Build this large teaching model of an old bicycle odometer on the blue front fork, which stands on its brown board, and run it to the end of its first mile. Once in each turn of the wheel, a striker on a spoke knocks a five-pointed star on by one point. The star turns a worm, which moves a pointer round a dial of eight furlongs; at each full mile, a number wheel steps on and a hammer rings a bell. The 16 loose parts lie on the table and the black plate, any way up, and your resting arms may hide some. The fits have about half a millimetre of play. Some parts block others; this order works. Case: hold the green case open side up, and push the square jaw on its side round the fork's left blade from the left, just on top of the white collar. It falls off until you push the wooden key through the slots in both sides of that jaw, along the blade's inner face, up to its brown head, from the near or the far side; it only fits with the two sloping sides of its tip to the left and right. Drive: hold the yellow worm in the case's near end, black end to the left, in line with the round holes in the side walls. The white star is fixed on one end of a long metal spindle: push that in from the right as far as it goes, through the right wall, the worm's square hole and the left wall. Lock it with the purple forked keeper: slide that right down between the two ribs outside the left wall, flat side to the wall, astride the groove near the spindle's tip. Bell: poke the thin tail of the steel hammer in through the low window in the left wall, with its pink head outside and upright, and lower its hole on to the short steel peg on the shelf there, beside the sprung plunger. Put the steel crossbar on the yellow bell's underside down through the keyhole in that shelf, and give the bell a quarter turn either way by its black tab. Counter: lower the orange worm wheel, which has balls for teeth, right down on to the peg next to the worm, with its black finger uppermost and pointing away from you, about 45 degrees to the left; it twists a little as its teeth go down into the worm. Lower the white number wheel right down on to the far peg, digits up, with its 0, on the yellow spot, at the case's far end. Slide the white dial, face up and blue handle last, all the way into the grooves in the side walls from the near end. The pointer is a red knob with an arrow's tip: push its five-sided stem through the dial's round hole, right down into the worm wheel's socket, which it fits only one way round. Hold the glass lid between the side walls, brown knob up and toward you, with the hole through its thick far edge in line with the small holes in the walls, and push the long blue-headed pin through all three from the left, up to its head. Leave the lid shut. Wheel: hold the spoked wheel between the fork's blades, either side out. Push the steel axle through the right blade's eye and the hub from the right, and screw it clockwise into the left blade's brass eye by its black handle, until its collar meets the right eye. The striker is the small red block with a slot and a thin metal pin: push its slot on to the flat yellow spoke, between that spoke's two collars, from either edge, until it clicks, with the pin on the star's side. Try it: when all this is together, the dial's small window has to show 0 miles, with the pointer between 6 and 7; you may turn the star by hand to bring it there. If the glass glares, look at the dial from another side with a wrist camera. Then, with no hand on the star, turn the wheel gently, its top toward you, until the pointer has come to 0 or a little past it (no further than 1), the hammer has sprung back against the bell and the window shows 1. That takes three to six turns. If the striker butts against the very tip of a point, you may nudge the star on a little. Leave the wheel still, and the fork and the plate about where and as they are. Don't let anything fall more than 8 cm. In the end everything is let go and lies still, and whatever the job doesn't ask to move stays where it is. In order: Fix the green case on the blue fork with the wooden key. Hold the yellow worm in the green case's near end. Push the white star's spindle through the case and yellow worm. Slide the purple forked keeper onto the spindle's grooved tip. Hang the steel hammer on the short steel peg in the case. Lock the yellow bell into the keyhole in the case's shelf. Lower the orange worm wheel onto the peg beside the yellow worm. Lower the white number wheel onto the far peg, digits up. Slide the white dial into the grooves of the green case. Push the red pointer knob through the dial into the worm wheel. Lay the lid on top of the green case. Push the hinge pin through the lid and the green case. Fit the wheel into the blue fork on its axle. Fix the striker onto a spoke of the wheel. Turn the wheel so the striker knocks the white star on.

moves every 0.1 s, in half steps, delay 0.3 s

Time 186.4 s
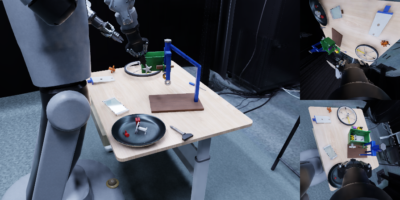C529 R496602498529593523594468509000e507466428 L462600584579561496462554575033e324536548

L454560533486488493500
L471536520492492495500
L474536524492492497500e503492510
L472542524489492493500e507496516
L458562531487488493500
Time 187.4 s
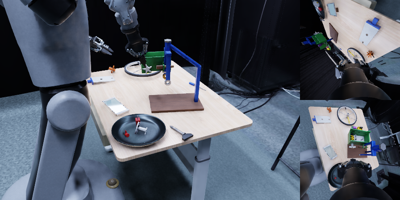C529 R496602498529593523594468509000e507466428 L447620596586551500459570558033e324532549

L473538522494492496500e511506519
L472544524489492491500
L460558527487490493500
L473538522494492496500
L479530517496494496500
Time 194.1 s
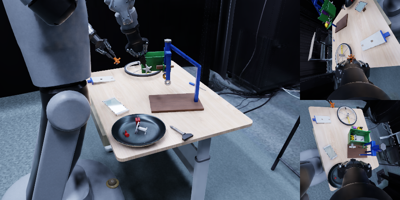C529 R496602498529593523594468509000e507466428 L449634611567572482426565483016e346524577

L567434423516528507490
L565434426522530503490
L559436420522530503490
L561436424524530500490
L561436420524532500490
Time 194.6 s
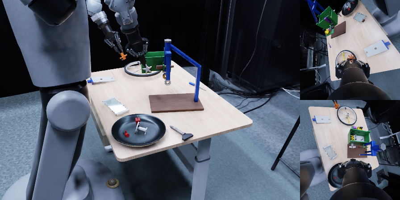C529 R496602498529593523594468509000e507466428 L461623599549583475414550498016e351522581

L559438422524530502490
L559438422524530502490
L557438422524532502490
L557438422522532503490
L557440424522530503490
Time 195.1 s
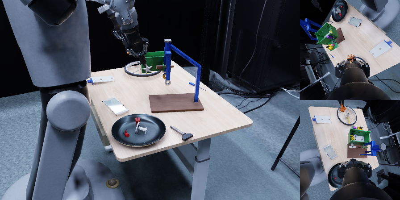C529 R496602498529593523594468509000e507466428 L474608580539591483415542531016e358522584

L555440424524530502490
L555440424524530502490
L555440424524530502490
L553440426524532502490
L553440426524532502490
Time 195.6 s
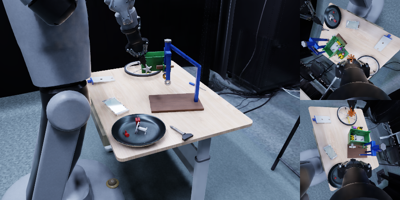C529 R496602498529593523594468509000e507466428 L488594562531595494426528561016e379518593

L555440428524530502490
L550450437520526503490
L544458445516522503490e594422470
L535468458514518503490e570418465
L528498464511522509490
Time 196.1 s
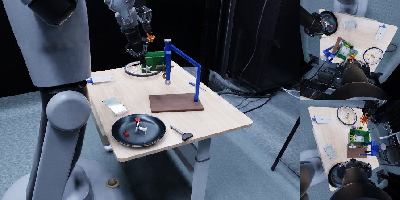C529 R496602498529593523594468509000e507466428 L500580543526596508445508583016e409506594

L521526459505528518490
L508548473497522518490e546472475
L496562494491512517490e517480487
L489562509493508514490
L494540502495506508490
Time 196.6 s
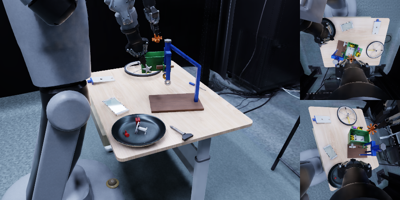C529 R496602498529593523594468509000e507466428 L507580531519598511465496594016e429494587

L494534500495504508490
L496532502495504508490e508496495
L494534502494504506490e508492495
L498522504496502504490
L498518502496502504490
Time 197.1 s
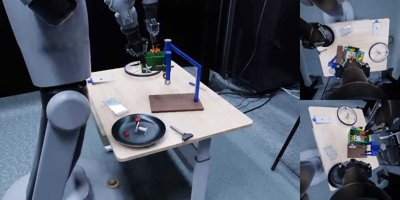C529 R496602498529593523594468509000e507466428 L504593531508600505472498596016e432494586

L500516500496502504490
L500514500
L500510500496502502490
L498512500
L500512502496500502490
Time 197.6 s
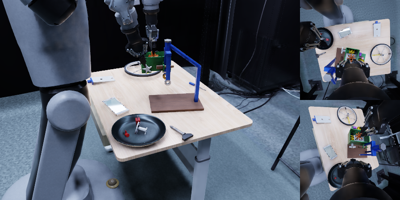C529 R496602498529593523594468509000e507466428 L503599532504600502475499597016e433495585

L500510500
L502504500
hold
hold
hold
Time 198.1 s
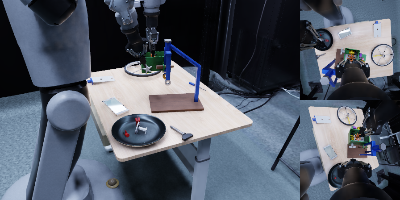C529 R496602498529593523594468509000e507466428 L502602532502600500476501597016e434497586

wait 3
L502500500
hold
L502502498498502502490
L502504498
L502506498
L502508498
L502510498
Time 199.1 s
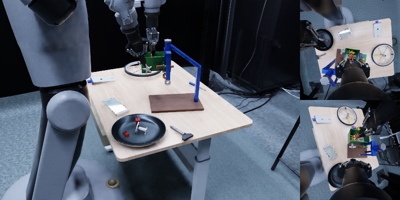C529 R496602498529593523594468509000e507466428 L503602532501600499476502597016e434497586

L500512498
L500512500500494500490
L502510500500488500490
L502508500500486500490
L502510500500484500490
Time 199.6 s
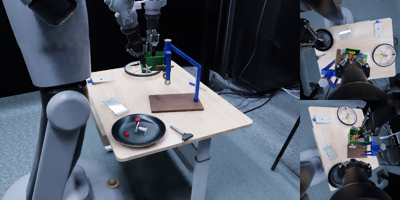C529 R496602498529593523594468509000e507466428 L503604532501600498476502597016e435498586

L502510500500484500490
L502510500500484500490e506494496
L502510500500484500490e506492496
L502508500500484500490
L500500500500500500490
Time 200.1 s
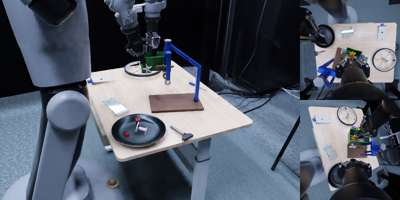C529 R496602498529593523594468509000e507466428 L503607532501600498463502593016e435499586

L500500500500500500490
hold
hold
hold
hold
